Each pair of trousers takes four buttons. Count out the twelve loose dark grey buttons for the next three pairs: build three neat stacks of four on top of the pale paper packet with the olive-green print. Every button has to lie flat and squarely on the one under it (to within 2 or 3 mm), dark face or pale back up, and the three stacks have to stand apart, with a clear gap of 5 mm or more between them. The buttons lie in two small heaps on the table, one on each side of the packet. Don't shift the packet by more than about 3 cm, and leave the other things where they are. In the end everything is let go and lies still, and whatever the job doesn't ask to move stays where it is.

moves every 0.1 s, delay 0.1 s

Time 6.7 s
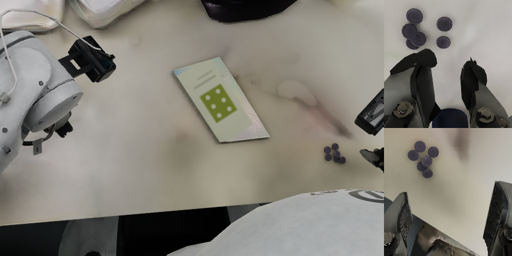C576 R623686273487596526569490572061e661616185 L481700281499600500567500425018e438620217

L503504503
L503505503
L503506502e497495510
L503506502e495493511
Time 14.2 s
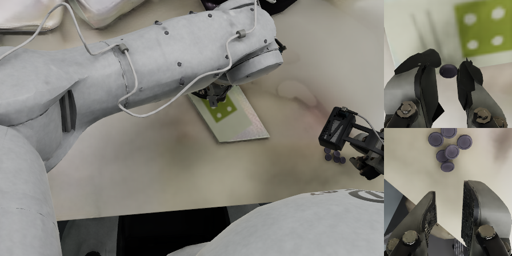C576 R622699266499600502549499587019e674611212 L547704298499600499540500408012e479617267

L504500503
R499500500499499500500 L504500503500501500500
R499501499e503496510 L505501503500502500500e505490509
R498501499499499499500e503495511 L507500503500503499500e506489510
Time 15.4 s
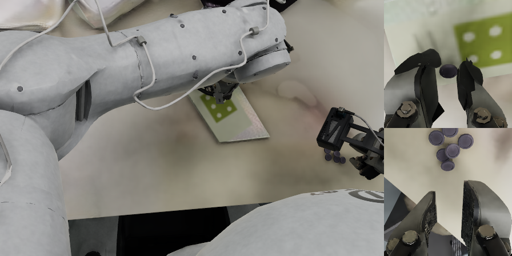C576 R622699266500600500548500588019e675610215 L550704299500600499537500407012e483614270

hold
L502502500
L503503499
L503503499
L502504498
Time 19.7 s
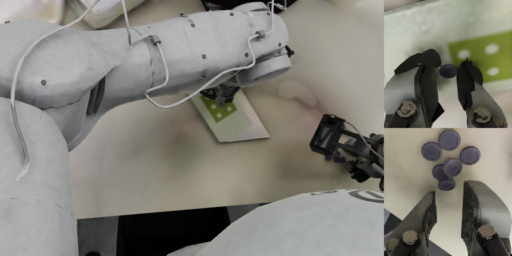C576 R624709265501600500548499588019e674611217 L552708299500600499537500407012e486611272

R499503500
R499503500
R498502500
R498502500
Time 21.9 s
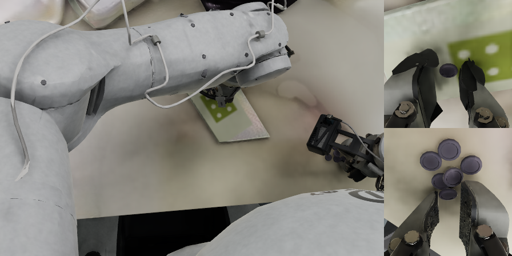C576 R623711265500600500548500588012e673613217 L552708299500600499537500407022e486611272

hold
hold
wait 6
R500498500 L500498500
R500495500 L500495500
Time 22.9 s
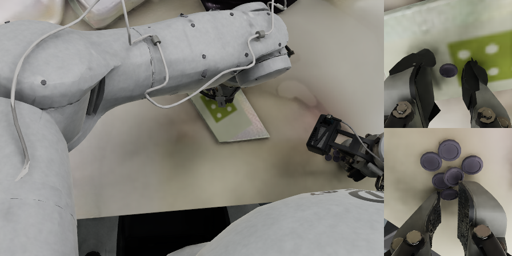C576 R623711265500600500548500588012e673613217 L551708299500600499537500407020e485611272

R501492500 L501491500
R503489500 L501489500
R493482503500499499500 L496482500
R484475506 L491476499500499499500
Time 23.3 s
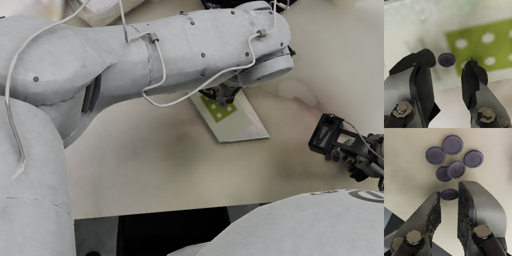C576 R622707265501600499548500588012e673613218 L550704298499600499537500407020e482609273

R471481511501498501500 L482480497500498499500
R466490513501497501500 L476487495500498499500e471487502
R463494512e481524518 L471490493500497500500e469486500
R475496509e489512518 L480494496
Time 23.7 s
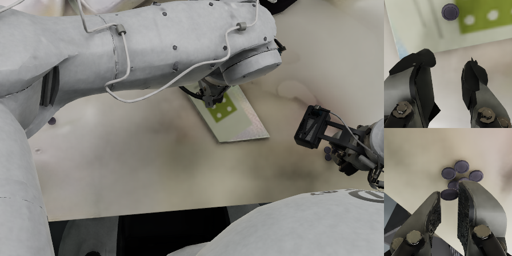C576 R609701269500600500546500589012e668619221 L541698296499600499540500408020e472606273

R477498510501498500500 L478497494
R473501511 L471498491500499499500
R464501512500498500500 L463499491
R475500509e486508523 L475499493500499500500
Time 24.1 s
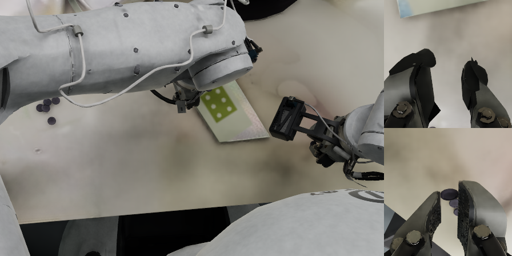C576 R598701272500600500544500590012e661626228 L530697293499600500541500409020e462603270

R477500509501498500500e490503525 L476500492500499500500
R477502511 L471500491500498500500
R472502511500498500500 L463501490
R480501508e489498527 L475501492
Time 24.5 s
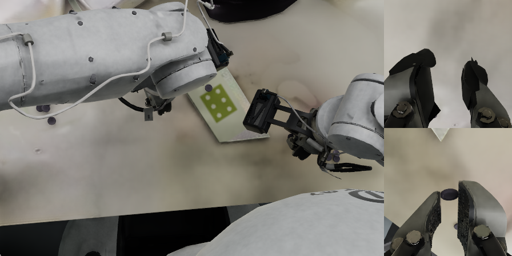C576 R588701275500600500542500591012e655628237 L518697291499600500544500410020e452600266

R483501508501498499500 L476502492499499499500
R481503509 L471503491500498499500
R476503509500498500500 L463504489
R484502507e489496521 L475503490
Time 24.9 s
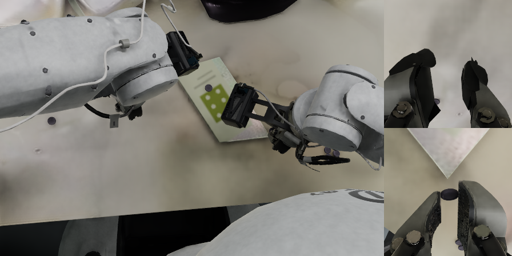C576 R579702278500600500539500592012e649629246 L506697288499600500545501411020e443597260

R487502507500498499500e491494521 L476503490499499500500
R486503508 L471503490499498499500
R481503508501498500500 L463505488
R488503505 L478503492
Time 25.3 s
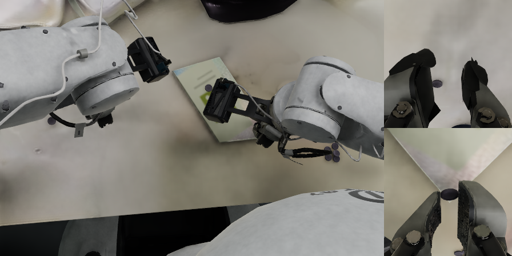C576 R572703280500600500537500593012e644628253 L494698285500600500547500412020e436594254

R490503504500498500500e493491519 L482503492500498500500
R490503505e493488523 L482503493
R491502508 L477505492499498500500
R494502506501499499500 L485504493
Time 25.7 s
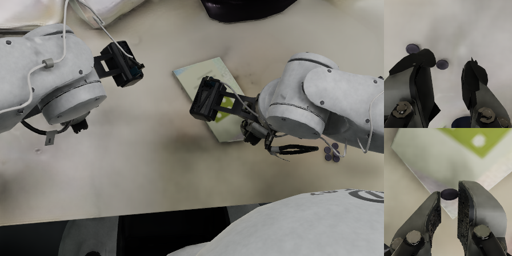C576 R568704282499600500536500593012e641626258 L487699282500600500549500413020e432592248

R494502503500498499500e494492514 L488503495e494502489
R495502503e495489516 L490503496500499500500e495502490
R497501505 L492502498
R498502504501499500500 L494501500500498500500
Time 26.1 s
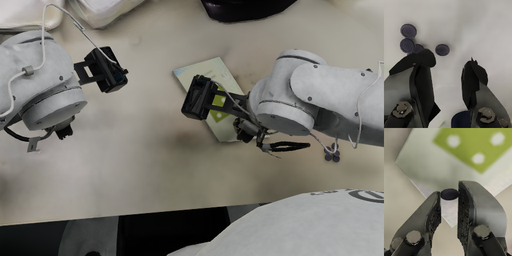C576 R566704282500600500534500594012e638624263 L482701280499600499550500414020e429591245

R498502502 L495501499
R499501502e497488514 L496501500
R498501502500499499500e496485517 L495501500
R500501506 L495501500501499499500
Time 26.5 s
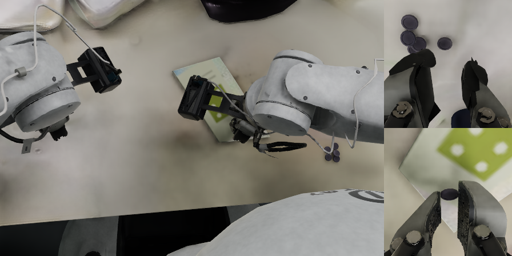C576 R564705282500600500533500594012e637622265 L480701280499600499551500414020e429591244

R499501504501499499500 L495502499
L498501499
Re499495505
Re500495505
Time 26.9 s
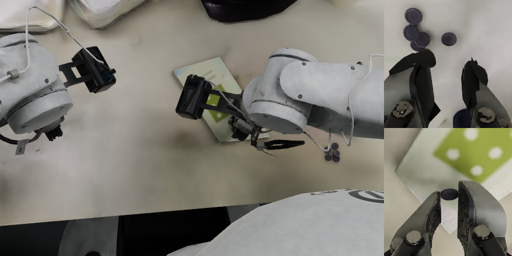C576 R564705283500600500532500595012e636620267 L478701280499600500552500415020e428590243

R501500502
hold
hold
hold
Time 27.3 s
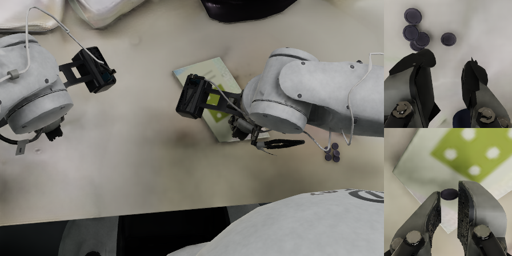C576 R564705283501600501532499595012e636619268 L479701280499600500552500415020e428590243

hold
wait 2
R499502501
R498504501
R498505500
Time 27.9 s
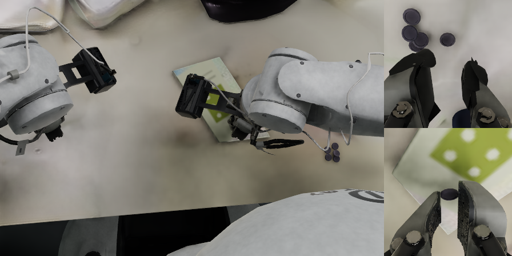C576 R564706284500600501532499595012e636619269 L479701280500600500552500415020e428590243

R498505499e497493508
R499505499e497491509
R501504502
R501503501
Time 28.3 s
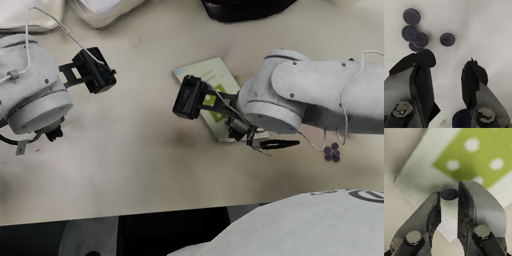C576 R563708284500600501532499595012e634618271 L479701280500600500552500415020e428590243

R500502500
R500502499e499493506
R500502499e499492507
R501501501
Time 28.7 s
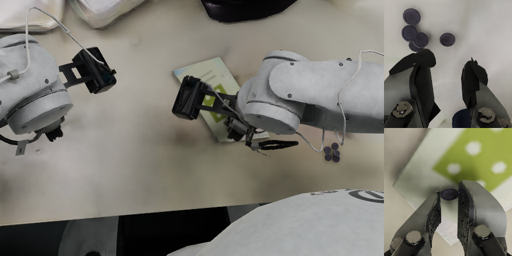C576 R563709283500600500532499595012e634617271 L479701280500600500552500415020e428590243

R501501501
R500502500
R500502500
R500503500e499494505
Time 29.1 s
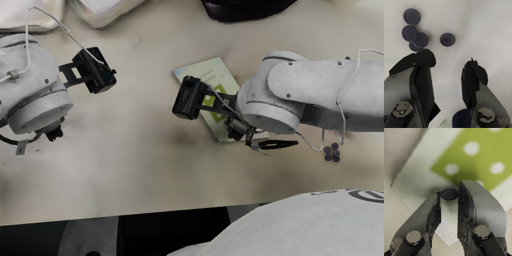C576 R563709283501600501532499595012e633615273 L479701280500600500552500415020e428590243

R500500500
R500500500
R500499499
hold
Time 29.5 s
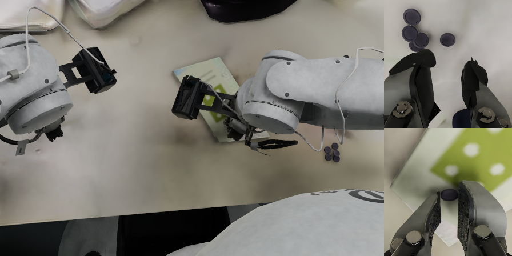C576 R563709283501600501532499595013e633614274 L479701280500600500552500415020e428591243

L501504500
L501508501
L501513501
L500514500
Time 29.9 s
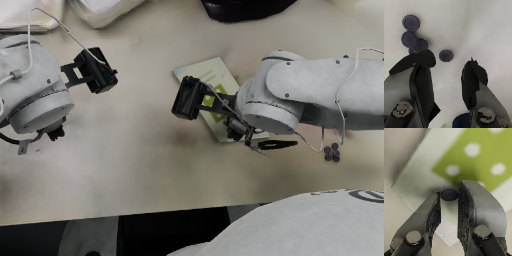C576 R563709283500600501532499595013e633614274 L479704280500600500552500415020e429592244

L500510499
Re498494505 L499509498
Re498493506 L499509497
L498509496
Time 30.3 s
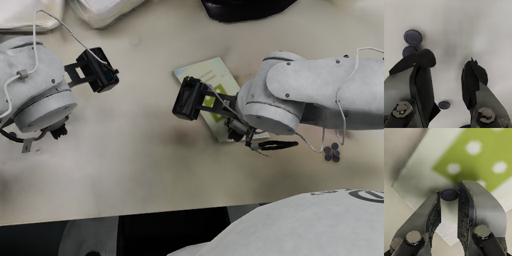C576 R563709283501600501532499595013e633613274 L480707281500600500552500415020e430594245

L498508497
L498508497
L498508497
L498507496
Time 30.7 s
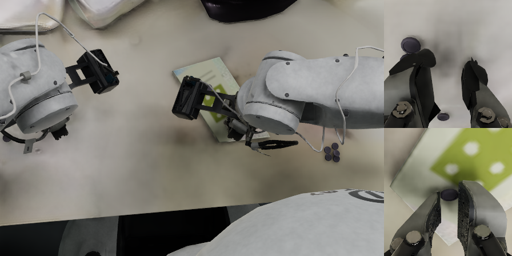C576 R563709283501600501532499595013e632613275 L480709281500600500552500415020e431595245

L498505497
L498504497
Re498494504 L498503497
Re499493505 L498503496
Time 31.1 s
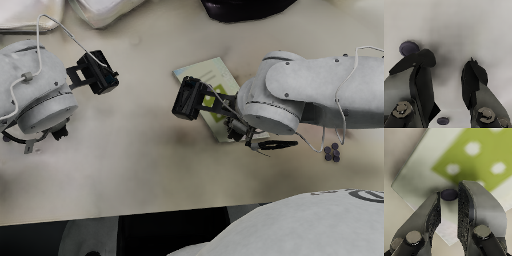C576 R563709283500600500532500595013e632612275 L480710281500600500552500415020e431595246

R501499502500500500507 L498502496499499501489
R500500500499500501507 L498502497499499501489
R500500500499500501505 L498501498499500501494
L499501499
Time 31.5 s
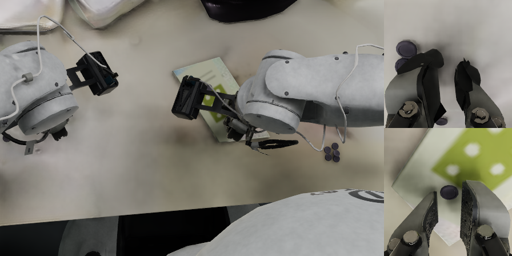C576 R562709283500600500532500595018e632611276 L480710281500600500553500415008e431595246

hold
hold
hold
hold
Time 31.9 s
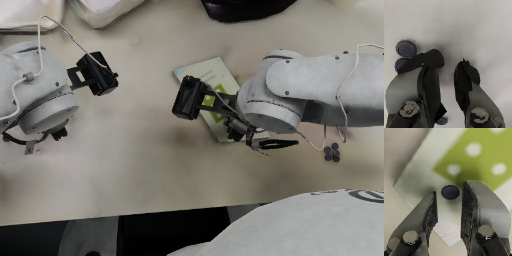C576 R563709283500600500532500595018e632611276 L480710281499600499553500415008e432595246

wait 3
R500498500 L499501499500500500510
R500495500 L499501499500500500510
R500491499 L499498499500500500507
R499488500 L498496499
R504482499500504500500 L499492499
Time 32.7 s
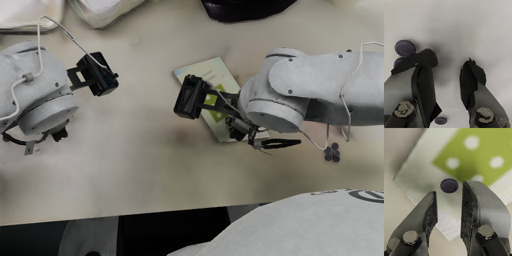C576 R563706283500600500532500595018e634609276 L479710280499600499552500415017e431595245

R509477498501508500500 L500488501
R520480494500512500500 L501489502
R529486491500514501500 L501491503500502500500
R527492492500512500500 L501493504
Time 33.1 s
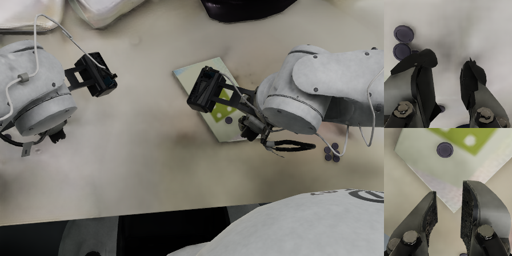C576 R571699281500600500547500588018e641606274 L479707279499600498551499414018e430593245

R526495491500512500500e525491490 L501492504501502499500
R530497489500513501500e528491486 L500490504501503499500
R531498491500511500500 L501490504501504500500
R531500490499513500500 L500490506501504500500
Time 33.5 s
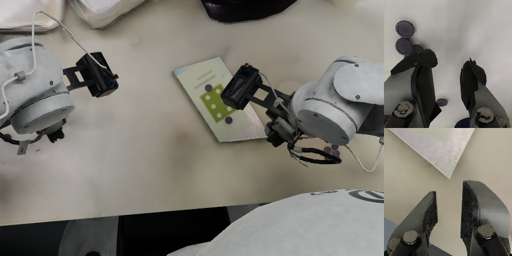C576 R583698278500600501561499579018e653603269 L479704280499600499548499412018e429592244

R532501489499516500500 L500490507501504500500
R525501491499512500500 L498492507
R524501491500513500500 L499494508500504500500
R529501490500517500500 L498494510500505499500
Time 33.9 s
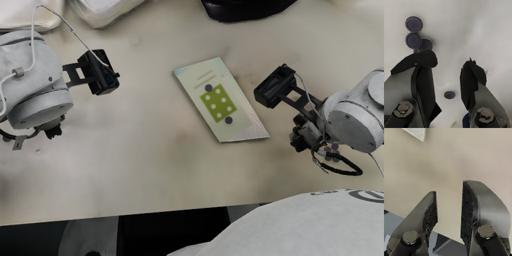C576 R593698275500600501576499565018e663601260 L479702281499600498543499410018e429590244

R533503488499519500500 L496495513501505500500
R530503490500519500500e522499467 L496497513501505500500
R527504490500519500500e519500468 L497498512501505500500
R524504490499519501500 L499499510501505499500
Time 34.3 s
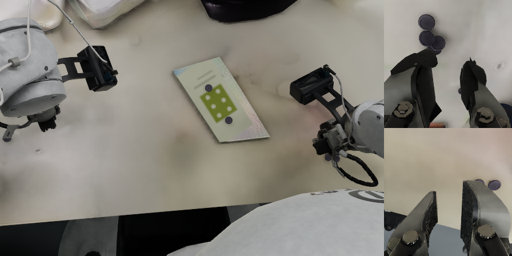C576 R606699272501600501591499542018e671600250 L477701284499600499536499407018e429590245

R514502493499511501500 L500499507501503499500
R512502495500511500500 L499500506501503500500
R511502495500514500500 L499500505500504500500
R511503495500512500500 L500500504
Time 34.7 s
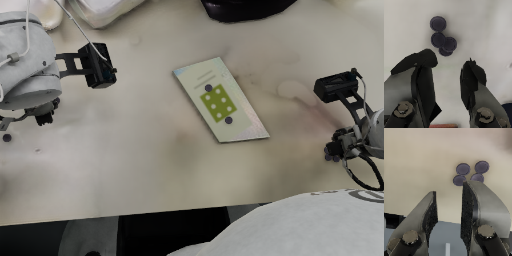C576 R612701270500600500597500524018e674599243 L477701286499600499530499405018e429590246

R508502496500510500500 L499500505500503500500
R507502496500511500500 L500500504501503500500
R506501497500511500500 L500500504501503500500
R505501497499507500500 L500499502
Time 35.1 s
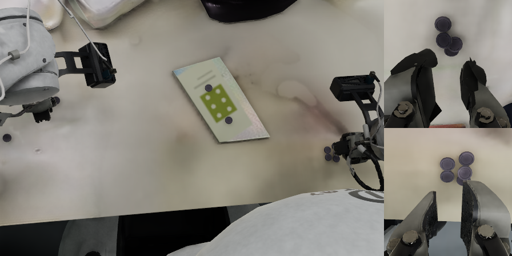C576 R615701269500600500600500509018e676598239 L476701287499600499527500404018e430590246

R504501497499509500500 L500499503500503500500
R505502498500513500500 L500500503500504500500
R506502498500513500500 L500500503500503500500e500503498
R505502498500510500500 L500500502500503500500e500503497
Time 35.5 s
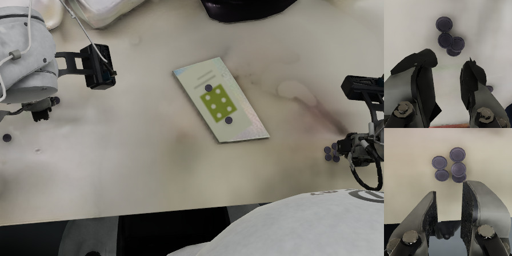C576 R617702268500600500600500493018e677598237 L476702287499600499522499402018e430590247

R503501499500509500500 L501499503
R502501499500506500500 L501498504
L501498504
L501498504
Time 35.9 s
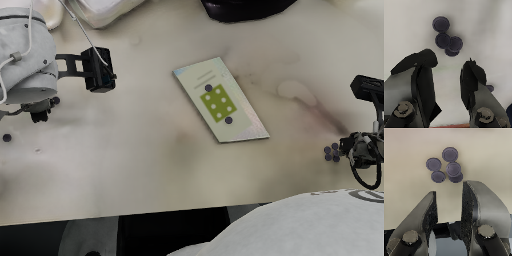C576 R618702267499600500599501485018e677598236 L476702288499600499521499402018e430591246

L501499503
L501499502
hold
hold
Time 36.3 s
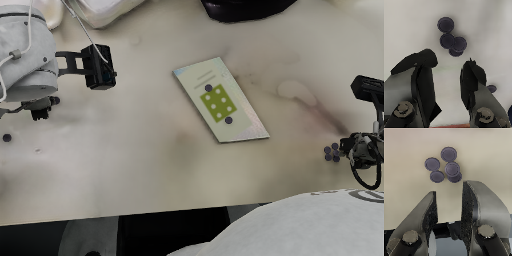C576 R618702267500600500599500485018e677598236 L476702288499600499521499402018e430591246

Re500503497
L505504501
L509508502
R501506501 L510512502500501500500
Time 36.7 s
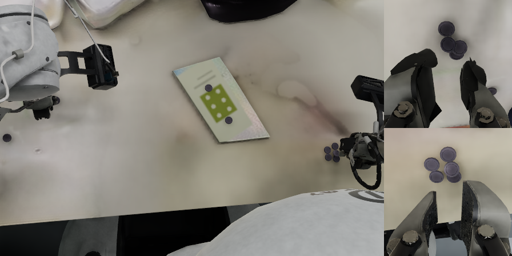C576 R618702267500600500599500485018e677598237 L478703289499600499521499402018e431592248

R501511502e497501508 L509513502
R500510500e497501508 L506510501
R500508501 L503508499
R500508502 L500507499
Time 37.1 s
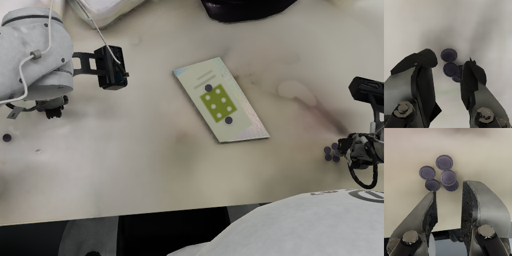C576 R619706268500600500599500485018e676598238 L481706290499600500520500402018e434595250

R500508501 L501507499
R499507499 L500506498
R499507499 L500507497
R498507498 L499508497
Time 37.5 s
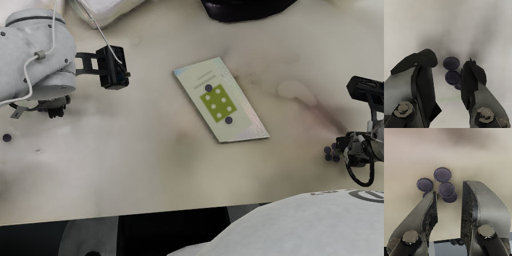C576 R619709269500600501599500485018e676599239 L481708291499600500520500402018e435596251

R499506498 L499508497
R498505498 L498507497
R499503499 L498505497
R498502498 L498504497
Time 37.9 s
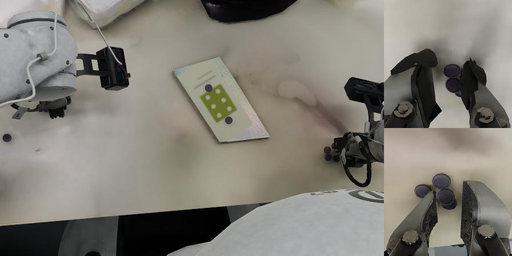C576 R619710269500600500599500485018e675600239 L481710291499600500520500402018e435597251

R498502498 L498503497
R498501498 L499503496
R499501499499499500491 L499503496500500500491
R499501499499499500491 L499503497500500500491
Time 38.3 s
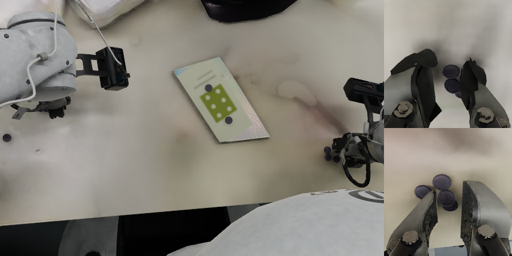C576 R619711268500600500599500485016e675600240 L481710291499600500520500402015e435597251

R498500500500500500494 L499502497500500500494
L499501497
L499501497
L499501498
